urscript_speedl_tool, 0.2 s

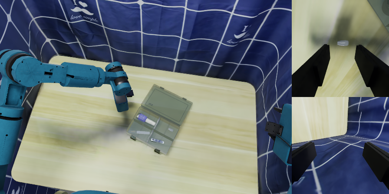R 391 775 249, 8 83 55, 14 -56 82, 72. L -107 1086 442, 0 100 0, 25 0 -97, 37. Camera 1138, 0 92 39, 100 0 0

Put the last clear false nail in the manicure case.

speedl(in_tool([0.000, 0.000, 0.000, 0.00, 0.00, 0.00]), a=5) # right
rq_move(0) # right
speedl(in_tool([0.001, 0.000, 0.036, 0.00, 0.00, 0.00]), a=5) # left
rq_move(120) # left
